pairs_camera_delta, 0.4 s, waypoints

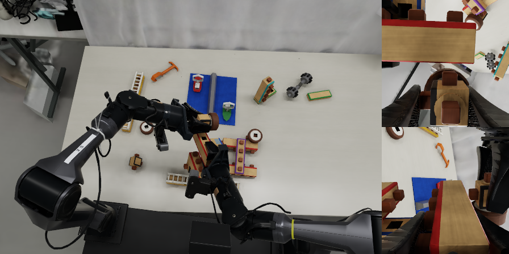R 47 70 732, -25 -61 75, 16 -79 -59, 43. L 34 -11 740, 88 18 44, -25 -61 75, 42. Camera 950, 2 -39 -92

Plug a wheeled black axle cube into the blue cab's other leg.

R: position x=+0 y=+0 z=+0 rotation rx=-0.1 ry=+0.1 rz=+0.0 grip=-43 | L: position x=-2 y=+1 z=+5 rotation rx=+0.4 ry=-0.3 rz=+0.3 grip=-42
